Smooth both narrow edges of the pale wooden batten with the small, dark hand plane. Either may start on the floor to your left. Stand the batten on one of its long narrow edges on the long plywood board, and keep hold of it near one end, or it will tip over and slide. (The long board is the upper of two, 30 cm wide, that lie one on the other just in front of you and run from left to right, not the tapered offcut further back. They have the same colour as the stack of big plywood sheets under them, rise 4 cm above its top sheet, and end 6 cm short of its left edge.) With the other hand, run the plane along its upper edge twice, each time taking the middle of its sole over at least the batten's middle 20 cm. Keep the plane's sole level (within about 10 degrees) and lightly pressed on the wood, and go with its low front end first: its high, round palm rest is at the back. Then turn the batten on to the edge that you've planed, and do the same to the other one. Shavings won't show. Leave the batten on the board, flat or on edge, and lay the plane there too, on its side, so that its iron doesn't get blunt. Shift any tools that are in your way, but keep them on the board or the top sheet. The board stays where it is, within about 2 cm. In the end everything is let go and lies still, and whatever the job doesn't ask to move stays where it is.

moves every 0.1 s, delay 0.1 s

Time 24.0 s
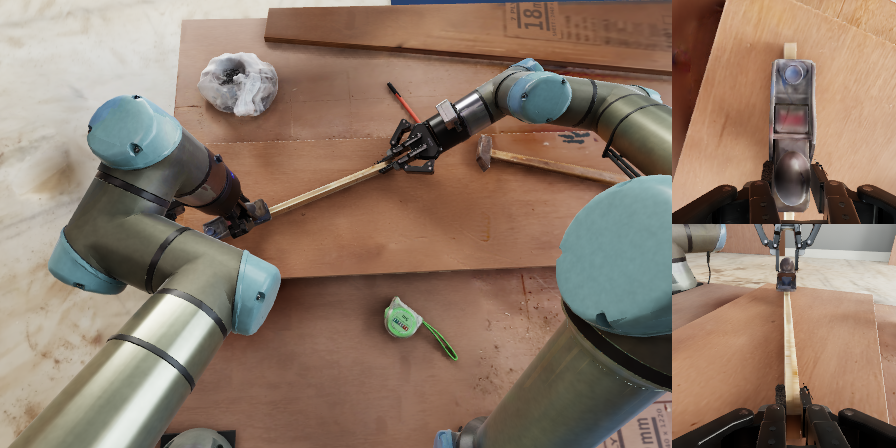C575 R525669325417543463459500591012 L458656296513599506460500592033

L497500498
hold
hold
R500494500498500498490 L500495499
R500489500497500496490 L500490499
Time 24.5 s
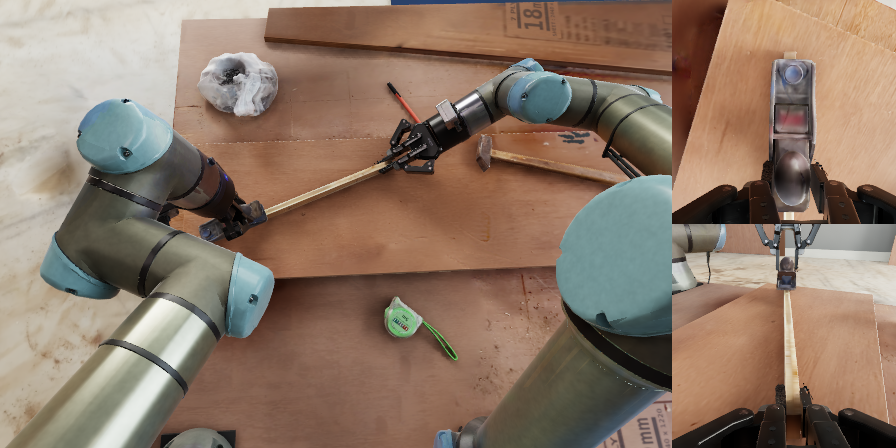C575 R525669325418543463459501591012 L457656296513599506460500592033

R500477499486501489490 L500480499
R499469499477501483490 L500473501
R498463499468503477490 L500466501
R498463498466503475490 L500465501
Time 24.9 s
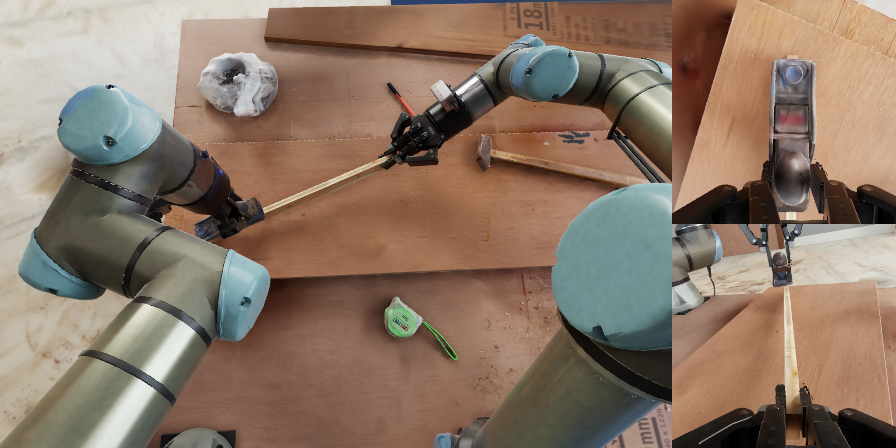C575 R525659325426548453464530588012 L457647295513599506460500592033

R496462497463506472490 L500466500
R495461496461507471490 L500469500
R493461496459510470490 L500478500
R493462496458511471490 L500485501
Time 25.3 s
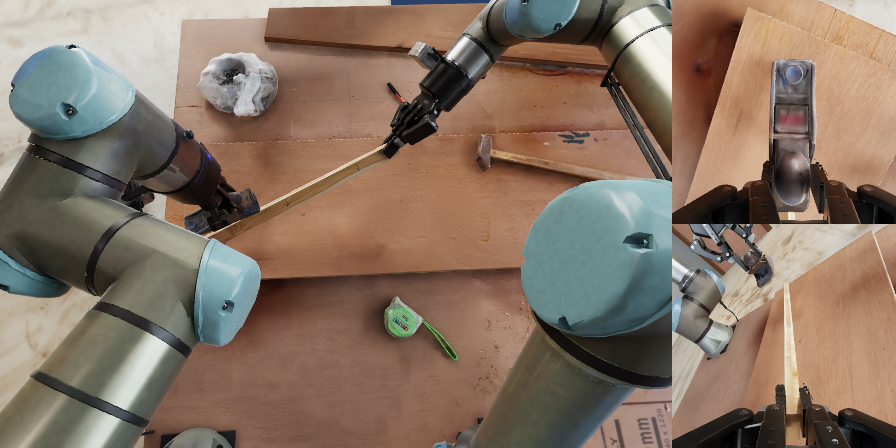C575 R524645323438545436491577563012 L457636295513599506460500592033

R492466496457513471490 L500493500
R492469496456514472490 L500496501
R493477496455516473490
R493482498455517475490
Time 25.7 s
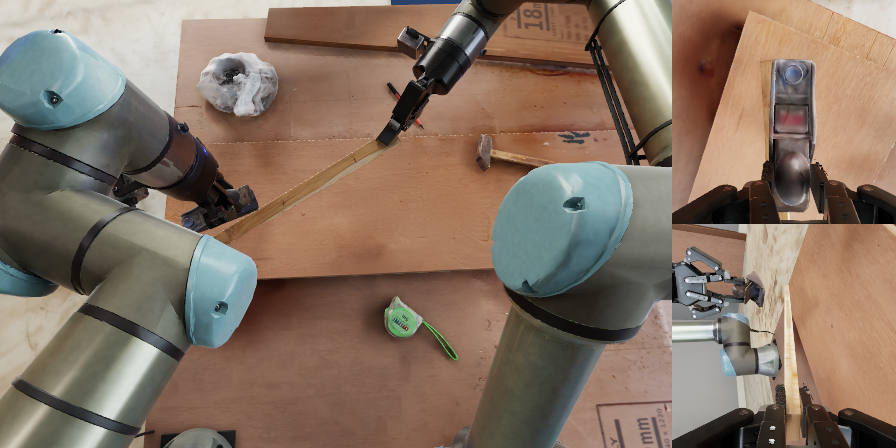C575 R521633322439528426530595511012 L457635295513599506460500592033

R496490499455518477490
R498494501455518479490
R499498501455518480490
R499500501456517481490
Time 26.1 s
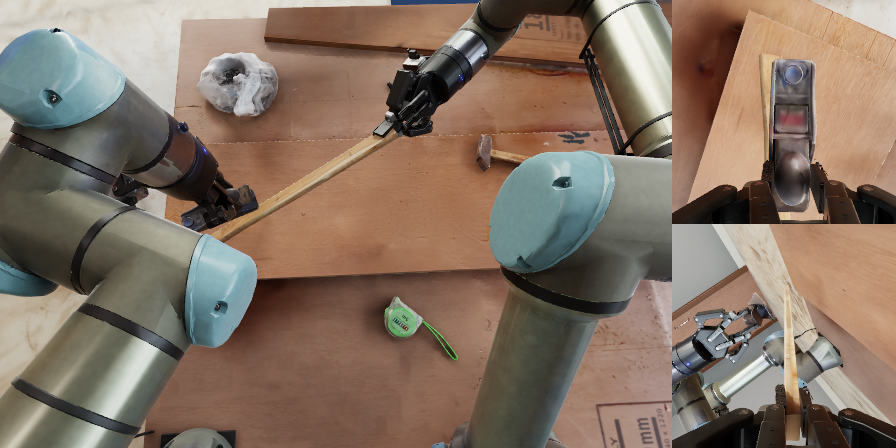C575 R519631322425502433551567446012 L457635295513599506460500592033

R499500501459516482490 L509500504
R500498502461516482490 L517500507
R501505503466516480490 L532500513
R503513503469515478490 L539500517
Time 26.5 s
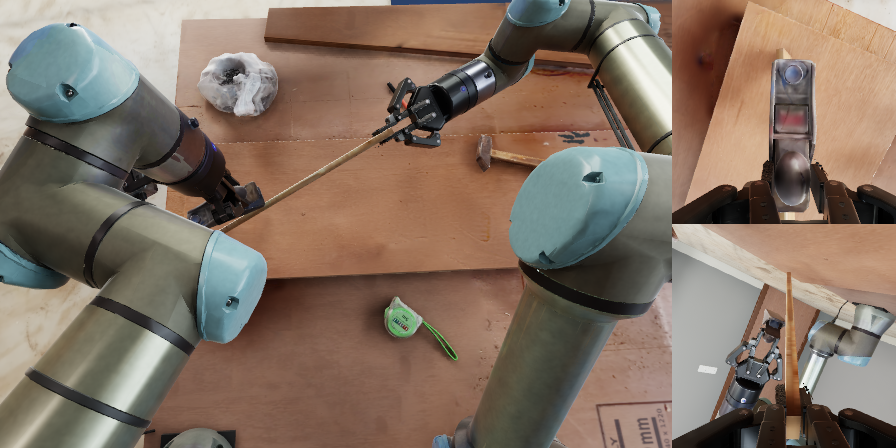C575 R519632322414493449548526416012 L462635298513599506460500592033

R506527503483511477490 L551500523
R508535504493508477490 L556500525
R510544505504504476490 L562500526
R510546505508502475490 L563500527
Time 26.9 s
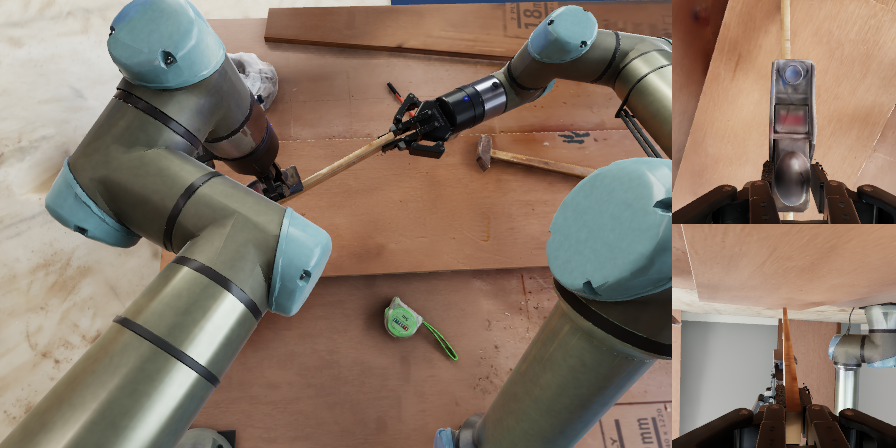C575 R522646324410518460541500409012 L485635308514599506460500592033

R509547504510500475490 L562506526
R507546503510500476490 L559513526
R504542501509500480490 L552520522
R502538501508500483490 L546523520
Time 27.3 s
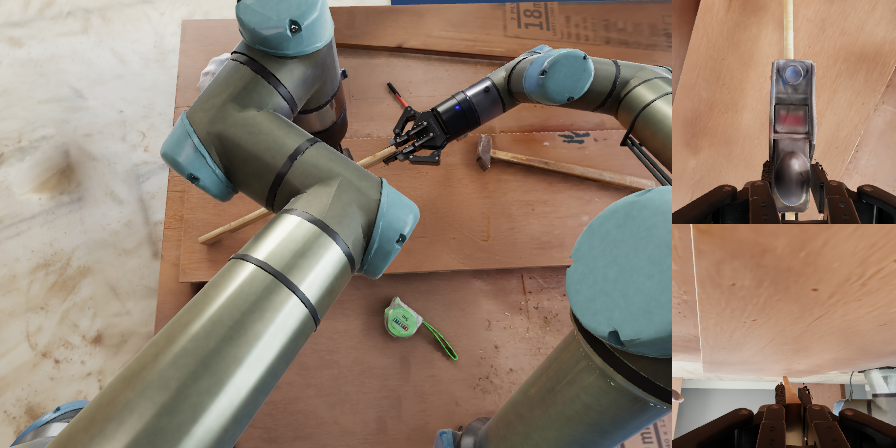C575 R525663325420547464541500409012 L506639317514599506460500592033

R501526500505500490490 L533520513
R500518500502500495490 L523516510
R500507499 L510508504
R500504500 L505504502
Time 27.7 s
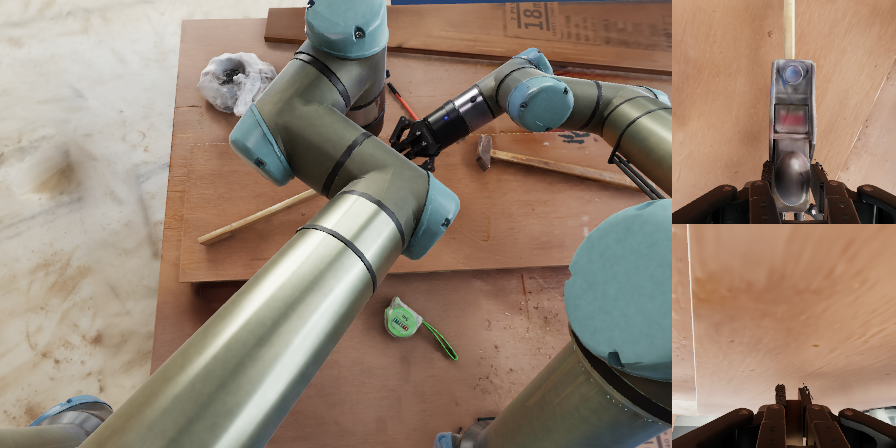C575 R525669325423554466541500409012 L513645320514599506460500592033

hold
hold
hold
hold
R499500500500501500514 L502506500
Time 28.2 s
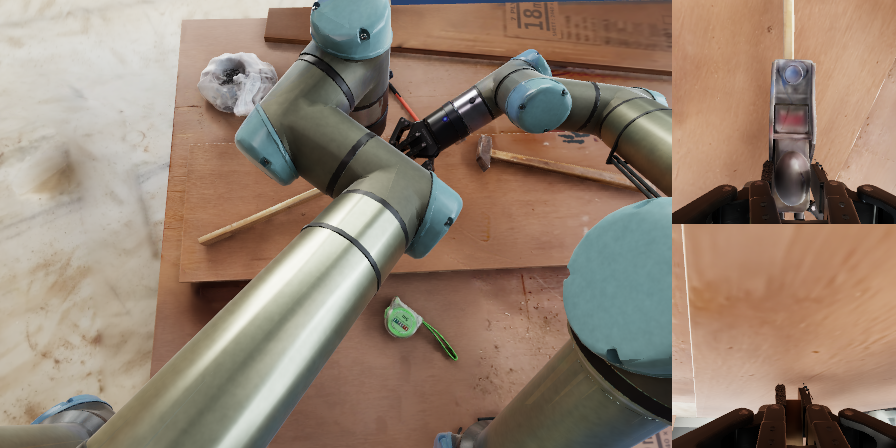C575 R525669325423554466541500409012 L513645320513599506460500592033

R499500500500501500507 L504513501
R499500500500500500507 L506521502500499500490
L506525502
L505521501
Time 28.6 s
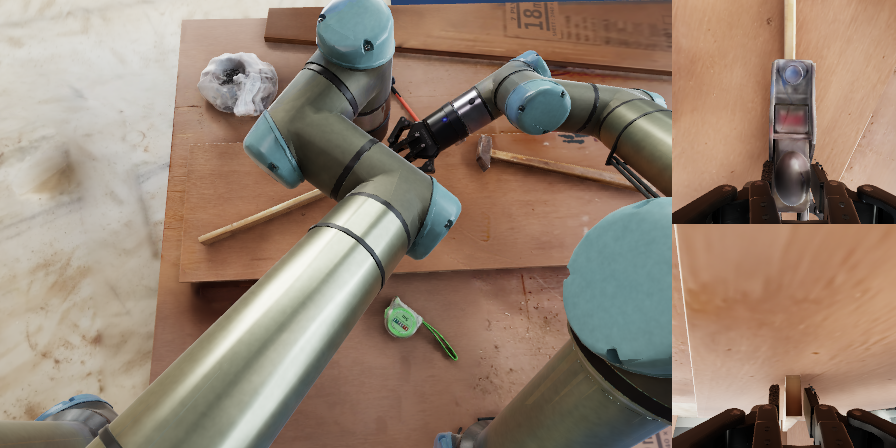C575 R525669325423554466541500409019 L516651321514599506459500591033

L504516501500499500490
L502508500
L500505500
hold
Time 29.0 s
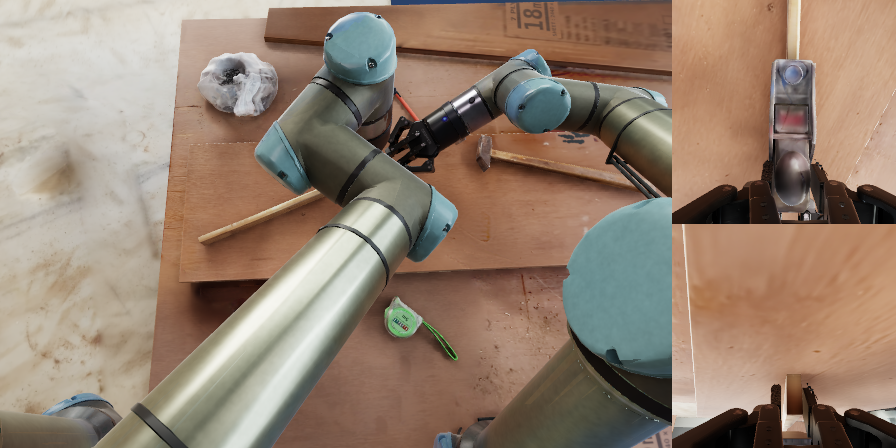C575 R525669325423554466541500409019 L516654321514599507459500591033

hold
hold
R500500500500500500481 L499503500
R500500500500500500481 L499505501
R500500500500500500481 L499506501
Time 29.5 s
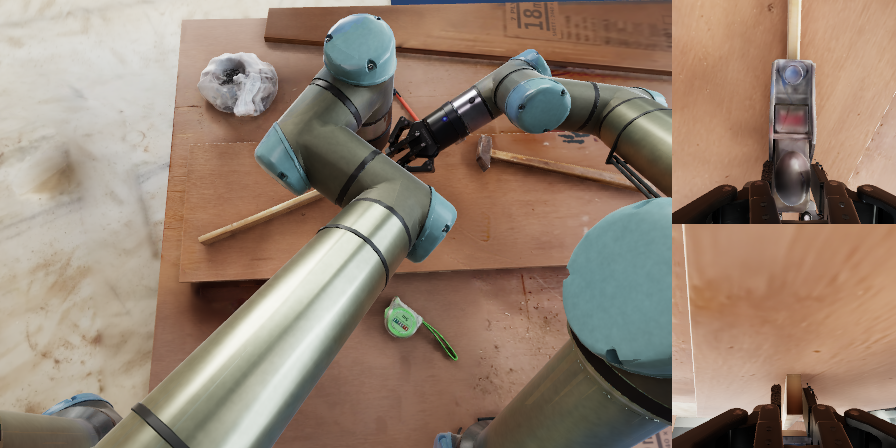C575 R525669325423554466541500409012 L516655321514599506459500591033

R500500500500500500488 L499504501
R500500500500500500488 L495502498500500498490
R500500500500500500488 L491501496501500497490
L480500491501500496490
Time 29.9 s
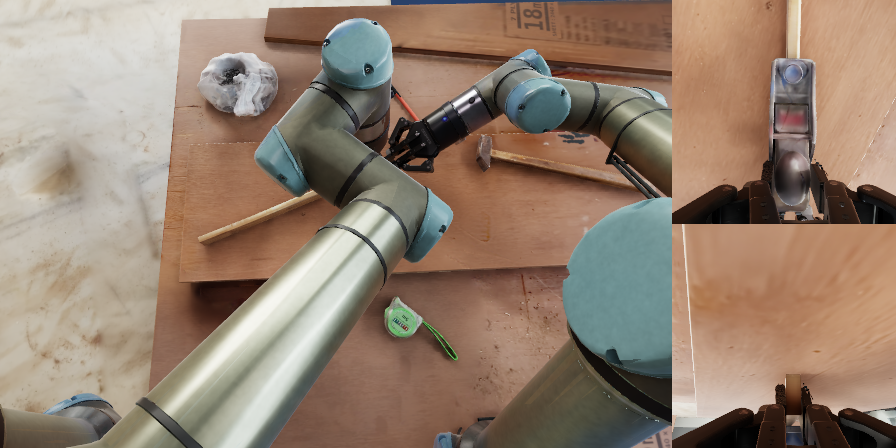C575 R525669325423554466541500409012 L514657320516598507459500591033

L474498489502500497490
L463498484502500497490
L459498481502500497490
L454498479
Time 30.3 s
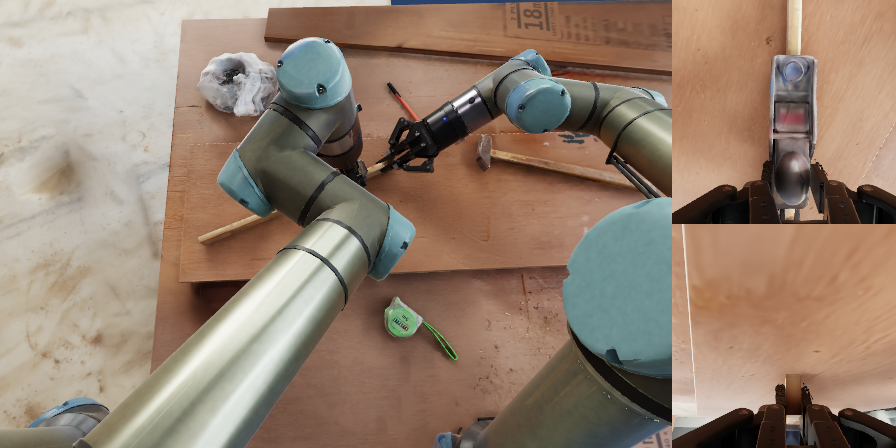C575 R525669325423554466541500409012 L501656315519598509459500591033

L455498480501500498490
L455498480501500498490
L455498480501500497490
L455498480501500497490
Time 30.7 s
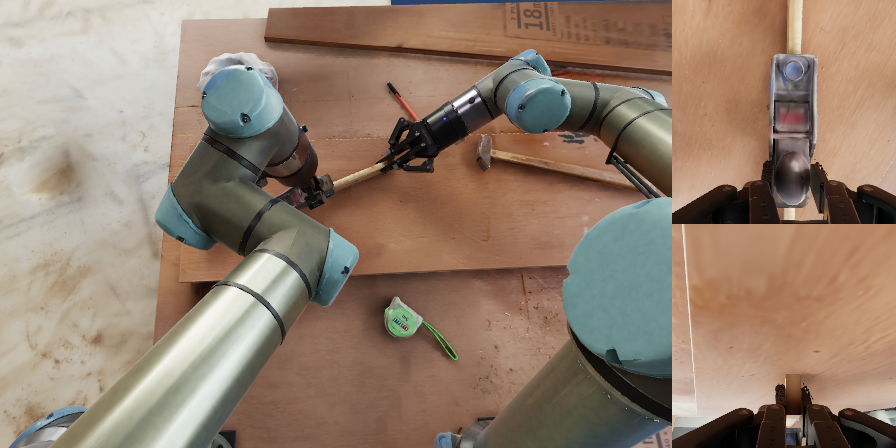C575 R525669325423554466541500409012 L487656308521597510459500591033

L455498480501500497490
L455498480
L455498479501500498490
L457499480502500497490
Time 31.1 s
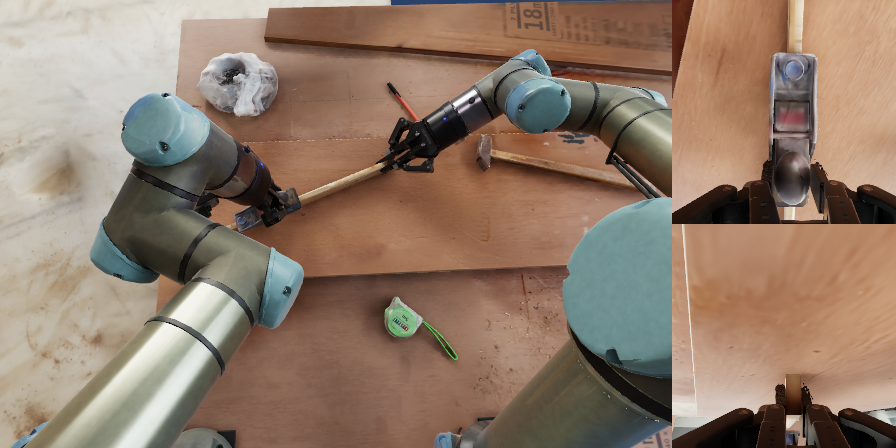C575 R525669325423554466541500409012 L470656301524596511459500591033

L459499481502500496490
L471499487502500496490
L481498491
L499494500
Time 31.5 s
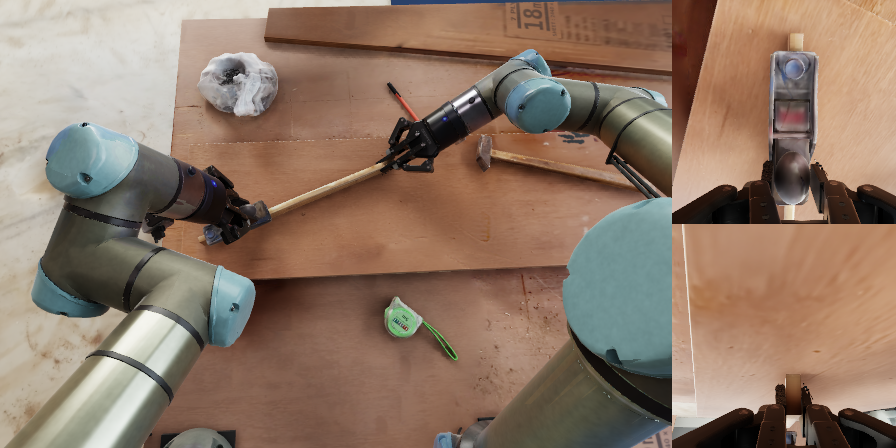C575 R525669325423554466541500409012 L459656295528595513459500591033

L510490505
L534490516
L550493522
L569497531
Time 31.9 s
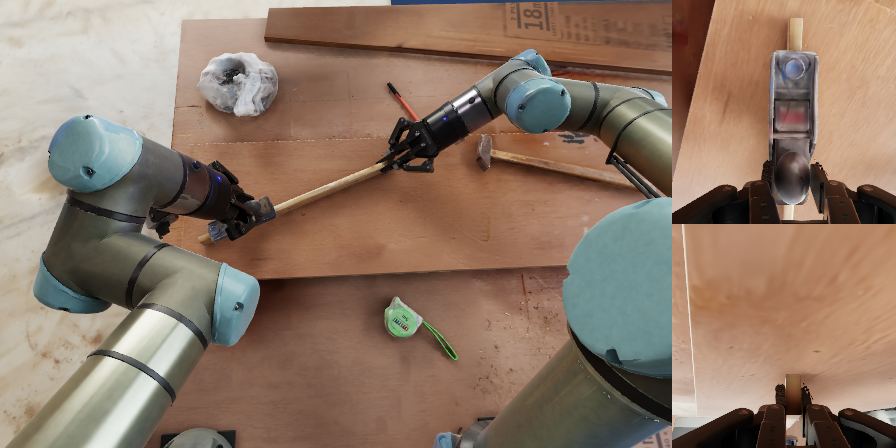C575 R525669325423554466541500409012 L468653299528595513459500591033

L576498535
L582500538
L582501538
L574504534
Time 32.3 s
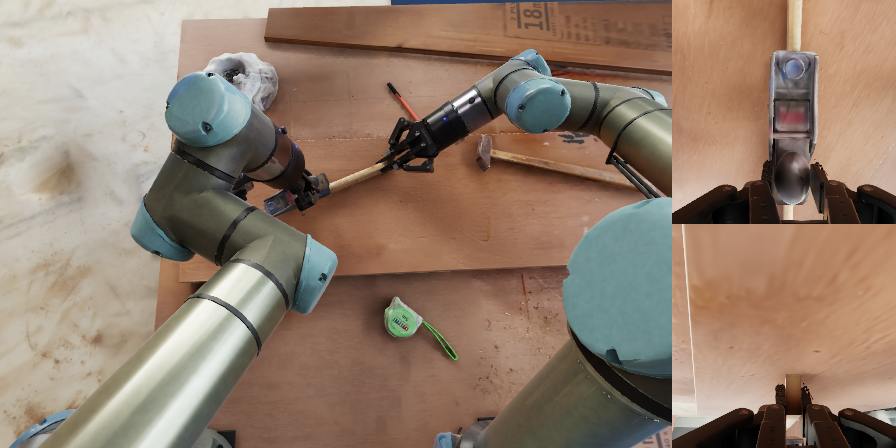C575 R525669325423554466541500409012 L496653313528595513459500591033

L566507530
L544507520
L530506513
L512503505
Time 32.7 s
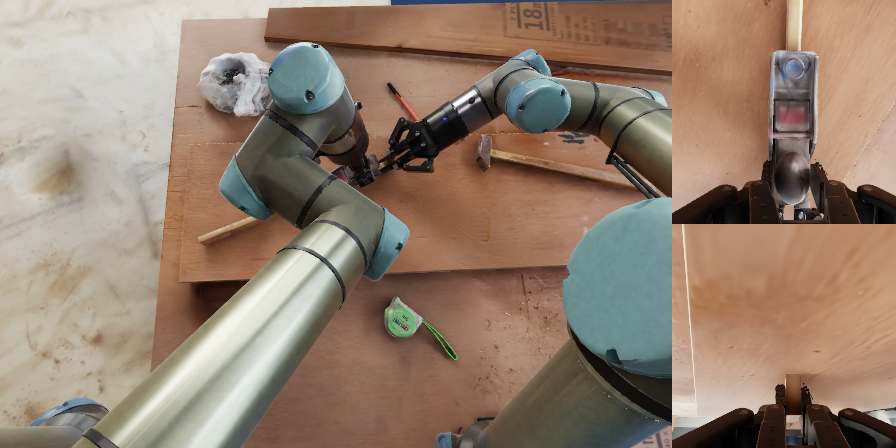C575 R525669325423554466541500409012 L514656321528595513459500591033

L506500503
hold
hold
L496499499501500498490
L492498497502500497490
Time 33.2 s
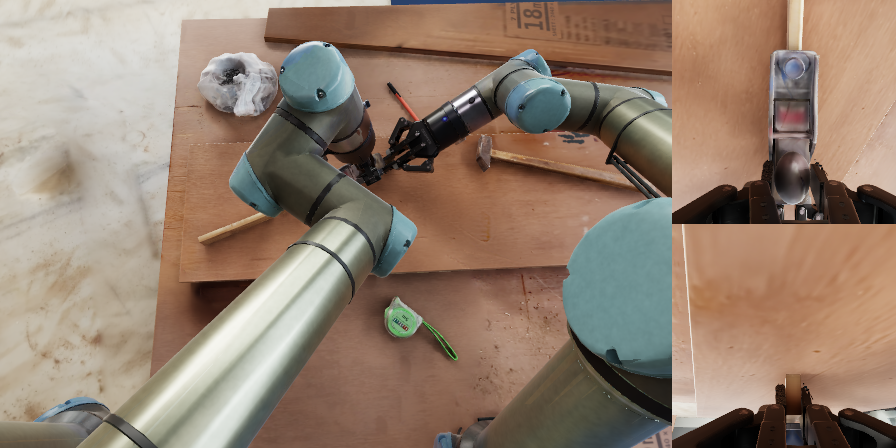C575 R525669325423554466541500409012 L515656321529595514459500591033

L481499491502500496490
L474498487501500497490
L463499483501500497490
L459498481501500497490
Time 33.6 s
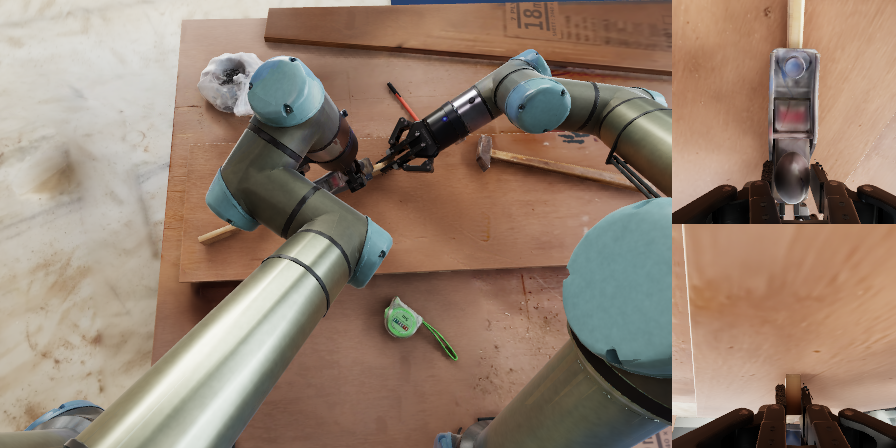C575 R525669325423554466541500409012 L505656316533593515459500591033

L454499480501500497490
L455498480501500497490
L455498480
L455498479502500498490
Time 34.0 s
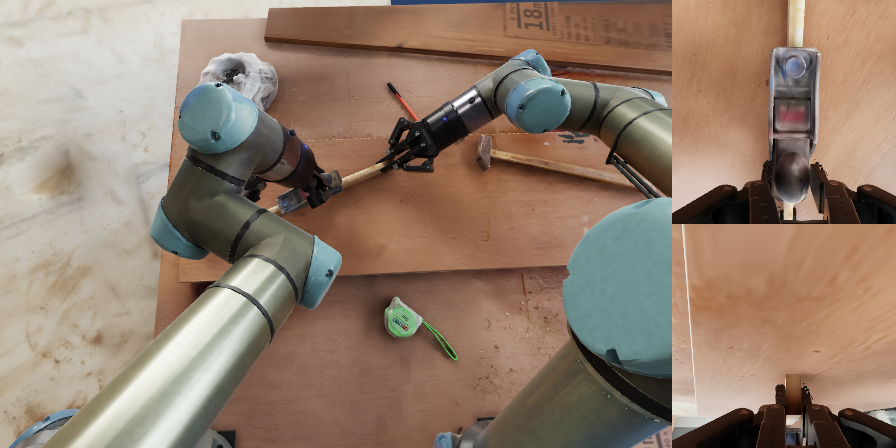C575 R525669325423554466541500409012 L491656310536592516459500591033

L455499479502500498490
L455499479502500497490
L455499480501500497490
L455498480
